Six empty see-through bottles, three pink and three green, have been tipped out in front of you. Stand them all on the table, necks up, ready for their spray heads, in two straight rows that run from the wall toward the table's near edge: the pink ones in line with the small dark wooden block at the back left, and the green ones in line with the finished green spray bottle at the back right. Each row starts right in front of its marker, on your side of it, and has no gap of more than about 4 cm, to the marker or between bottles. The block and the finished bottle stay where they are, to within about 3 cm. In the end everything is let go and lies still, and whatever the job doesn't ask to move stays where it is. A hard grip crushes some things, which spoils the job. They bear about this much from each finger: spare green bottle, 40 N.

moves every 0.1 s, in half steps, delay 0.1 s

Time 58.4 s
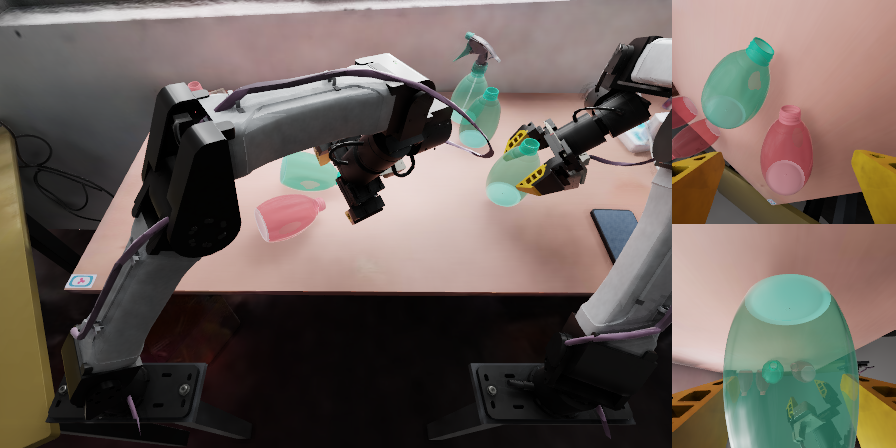C554 R582613362432573499500498400074 L499610350463586535544550425093

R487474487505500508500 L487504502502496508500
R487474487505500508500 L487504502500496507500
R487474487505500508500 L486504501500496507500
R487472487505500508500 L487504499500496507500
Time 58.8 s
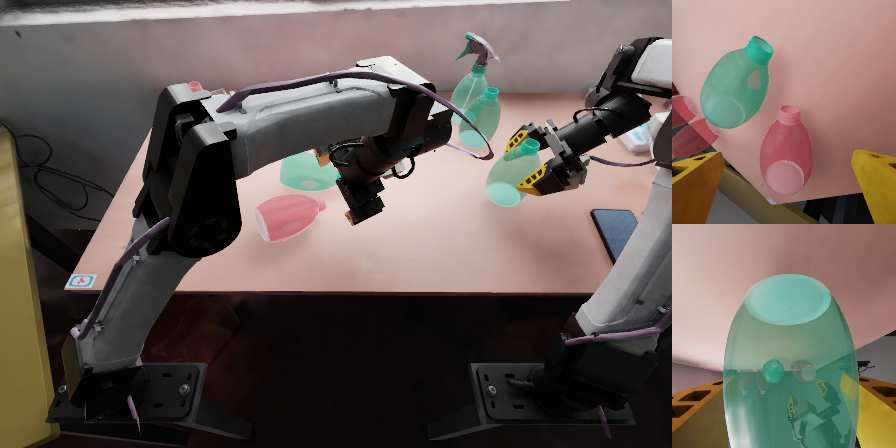C554 R582613362431573499500499400074 L499610350462586536544550426093

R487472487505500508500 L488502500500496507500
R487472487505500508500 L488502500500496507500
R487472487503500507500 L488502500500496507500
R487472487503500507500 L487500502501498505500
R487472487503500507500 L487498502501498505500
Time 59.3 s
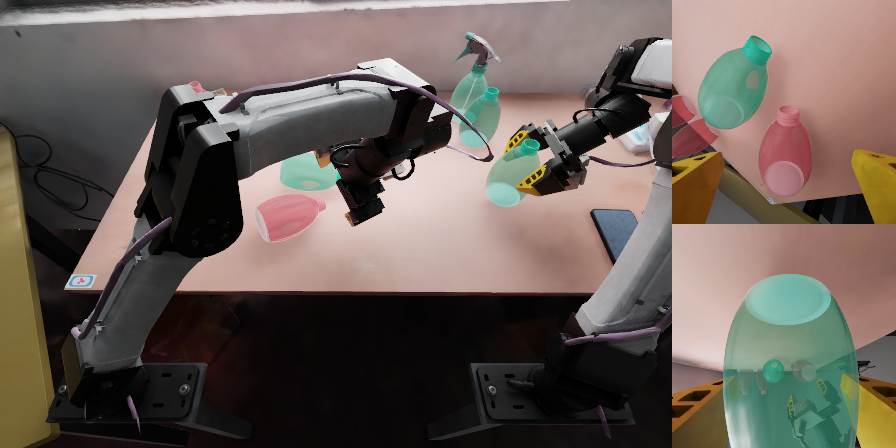C554 R582613362431573499500499400074 L499611350462585535544550426093

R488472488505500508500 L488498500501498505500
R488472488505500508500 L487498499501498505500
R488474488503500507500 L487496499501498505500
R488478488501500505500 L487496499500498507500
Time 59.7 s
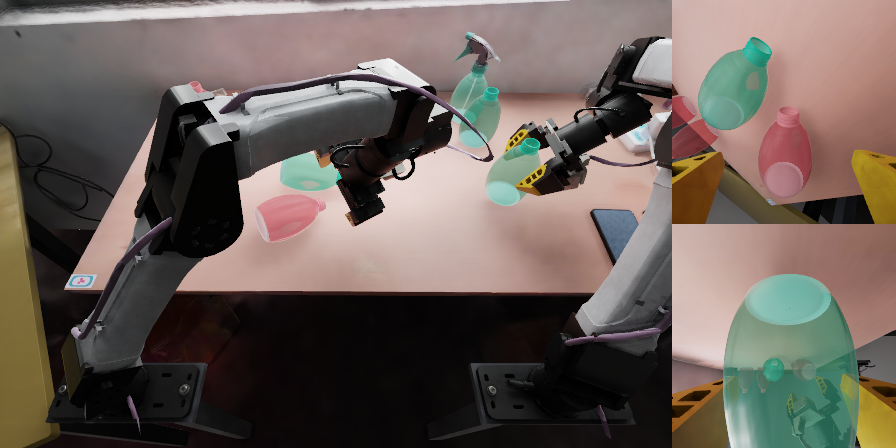C554 R581612362431572500500500400074 L499611350462586535544550426093

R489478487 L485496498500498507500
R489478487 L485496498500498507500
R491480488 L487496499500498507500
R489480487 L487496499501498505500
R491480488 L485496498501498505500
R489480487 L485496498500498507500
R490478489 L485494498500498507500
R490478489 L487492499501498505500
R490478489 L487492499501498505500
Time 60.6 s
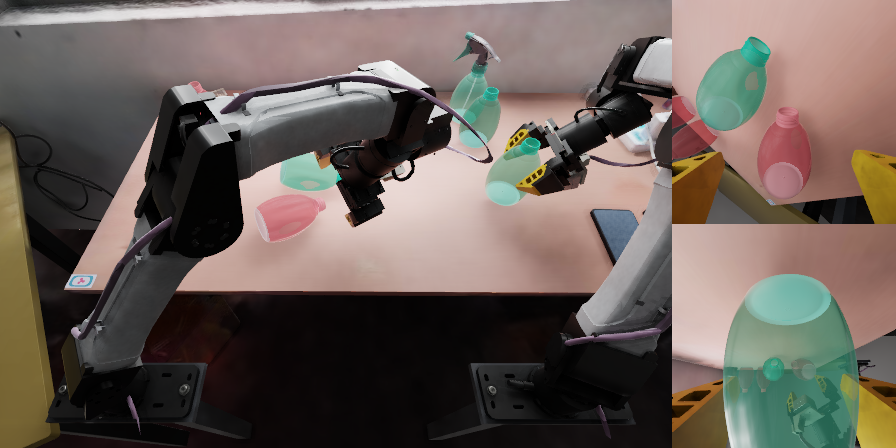C554 R581612362431572500500500400074 L499611350462585535544550426093

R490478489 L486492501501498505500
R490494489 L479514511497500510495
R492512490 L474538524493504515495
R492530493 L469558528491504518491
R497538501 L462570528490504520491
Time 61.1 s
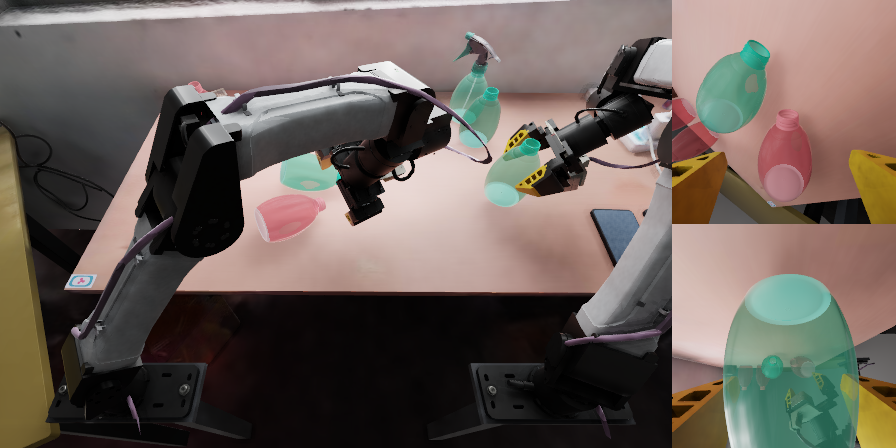C554 R580612361429571500500499400074 L499613351462585535543550425088

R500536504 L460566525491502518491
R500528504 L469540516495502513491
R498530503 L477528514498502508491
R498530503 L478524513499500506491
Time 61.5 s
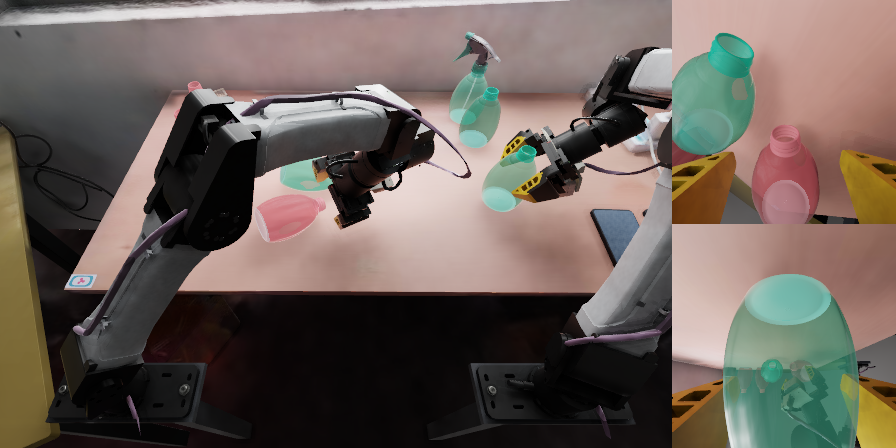C554 R580615361430571501500501400074 L496622354458585532539549422074

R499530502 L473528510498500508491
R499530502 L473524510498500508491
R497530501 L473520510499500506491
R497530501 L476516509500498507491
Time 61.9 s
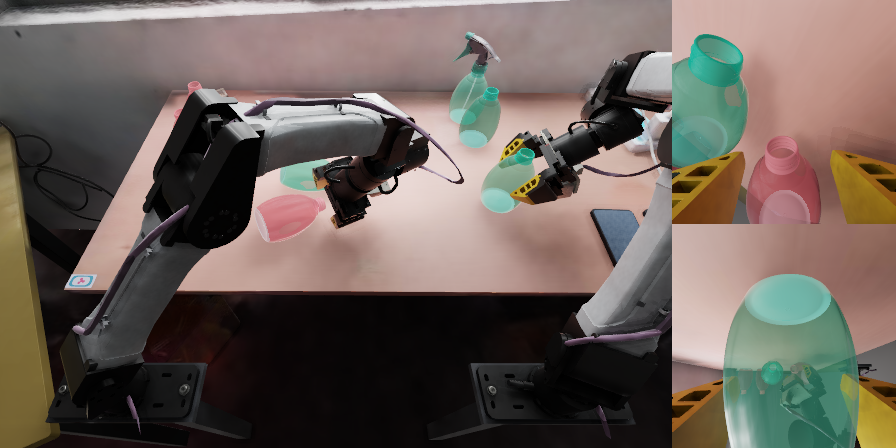C554 R580617361430571501500502400074 L495626355457585532539549422061

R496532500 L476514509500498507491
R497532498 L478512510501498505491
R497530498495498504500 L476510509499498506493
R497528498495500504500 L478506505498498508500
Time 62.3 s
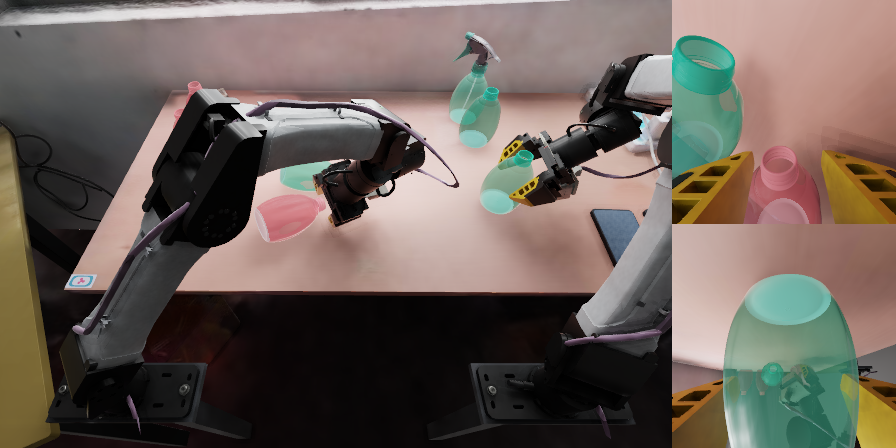C554 R580618361430572502500502400074 L494629356457585532539549422046

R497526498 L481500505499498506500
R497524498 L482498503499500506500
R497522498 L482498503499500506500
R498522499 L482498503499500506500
